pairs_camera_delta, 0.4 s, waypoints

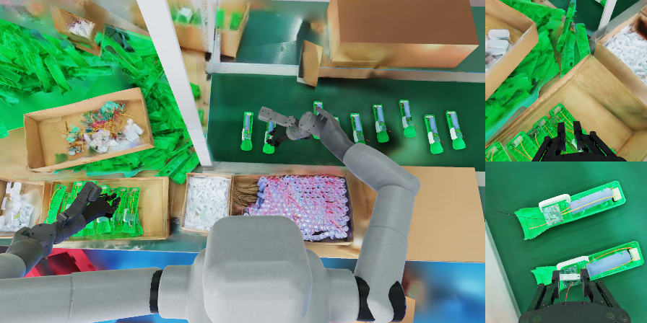R 107 -93 1256, -46 9 88, 35 -89 27, 27. L -407 117 1046, 43 -35 83, 80 57 -18, 12. Camera 1210, 0 -29 -96

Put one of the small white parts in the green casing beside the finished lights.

R: position x=+0 y=+1 z=+1 rotation rx=-0.1 ry=-0.2 rz=+0.2 grip=+12 | L: position x=+0 y=+0 z=+0 rotation rx=-0.1 ry=+0.1 rz=+0.0 grip=-1
